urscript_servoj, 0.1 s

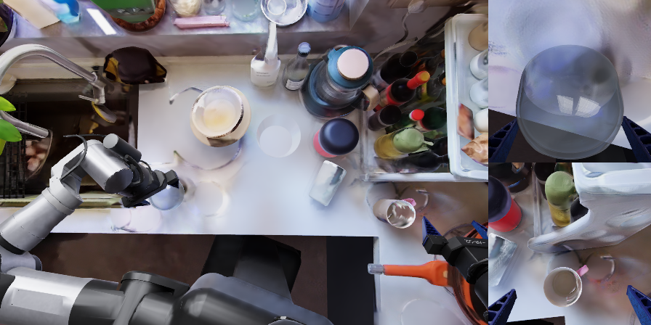R joints 44 -96 -67 -136 -95 63 -64, 346 -318 510, 55 15 -82, 27 -96 1, 103. L joints 29 83 15 -122 93 79 23, 144 366 296, -17 -20 -96, 76 -65 0, 101. Camera 285 108 1149, 4 7 -100, 35 -94 -5
servoj([0.7732, -1.6791, -1.1764, -2.3684, -1.6636, 1.1012, -1.1134]) # right
rq_move(0) # right
servoj([0.5144, 1.4550, 0.2560, -2.1378, 1.6252, 1.3722, 0.3961]) # left
rq_move(7) # left

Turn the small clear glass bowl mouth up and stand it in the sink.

servoj([0.4906, 1.4552, 0.2761, -2.1162, 1.7137, 1.3932, 0.4042]) # left
rq_move(109) # left
